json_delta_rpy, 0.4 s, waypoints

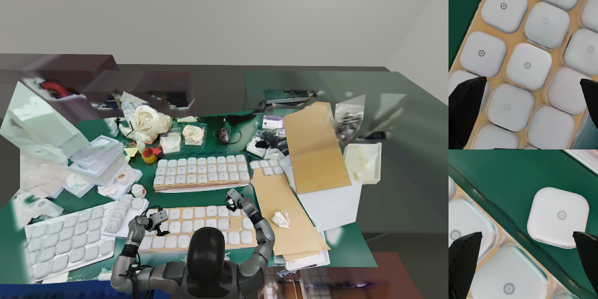R 381 -75 46, 39 45 -80, 75 -66 -2, 76. L 214 265 110, 25 -47 -84, -88 -47 0, 81. Camera -48 -43 1029, 65 3 -76, 5 -100 1

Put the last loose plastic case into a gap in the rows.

{"right": {"position": {"x": 23.8, "y": -6.6, "z": 3.2}, "rotation": {"roll": 0.4, "pitch": -0.6, "yaw": -8.6}, "grip": 0.94}, "left": {"position": {"x": 6.9, "y": 9.3, "z": 10.3}, "rotation": {"roll": -1.9, "pitch": -0.5, "yaw": 3.6}, "grip": 1.00}}
